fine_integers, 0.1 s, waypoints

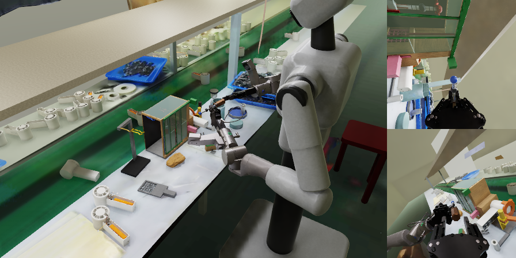R 340 -47 193, 42 91 0, 79 -37 -49, 43. L 373 44 178, 75 -60 27, -20 19 96, 6. Camera -187 1022 825, 46 -69 -56, -84 -55 -1
33966,-4661,19331,-16114,-5169,-11541,4306,37296,4368,17779,11961,5902,7422,613

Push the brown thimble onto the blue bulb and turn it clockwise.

32609,-8706,19977,-18656,-10003,-13592,4414,39289,18748,15450,18099,4498,12014,0
